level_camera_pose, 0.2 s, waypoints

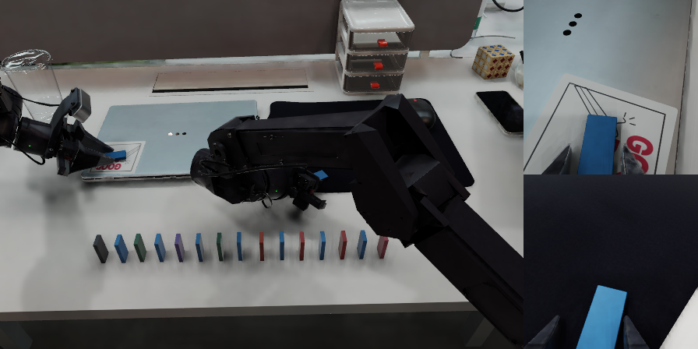R 70 508 544, 64 49 60, 68 0 -73, 39. L -304 485 594, 77 57 28, 35 -1 -94, 33. Camera 520, -2 68 74, 100 3 0
R517627386564549560568500427039 L424621398577557528535499406033

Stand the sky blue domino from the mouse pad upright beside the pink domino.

R518628386564551558568498426033 L424622398577557528535498406027
